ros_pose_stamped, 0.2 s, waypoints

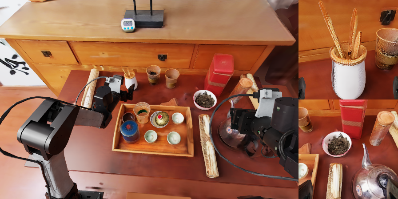R 281 -282 251, 81 0 -59, 0 -100 0, 79. L 512 178 92, 95 -25 -19, -25 -97 0, 97. Camera 13 -1 698, 56 6 -83, 6 -100 -3
right_pose: {position: {x: 0.2806, y: -0.2823, z: 0.2510}, orientation: {x: 0.891, y: -0.002, z: 0.455, w: 0.001}}
right_gripper: {position: 0.0790}
left_pose: {position: {x: 0.5118, y: 0.1781, z: 0.0924}, orientation: {x: 0.766, y: -0.098, z: 0.630, w: 0.083}}
left_gripper: {position: 0.0973}

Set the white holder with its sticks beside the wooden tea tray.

right_pose: {position: {x: 0.2813, y: -0.2824, z: 0.2508}, orientation: {x: 0.891, y: 0.001, z: 0.454, w: 0.001}}
right_gripper: {position: 0.0801}
left_pose: {position: {x: 0.5321, y: 0.1744, z: 0.0724}, orientation: {x: 0.770, y: -0.099, z: 0.625, w: 0.081}}
left_gripper: {position: 0.0976}
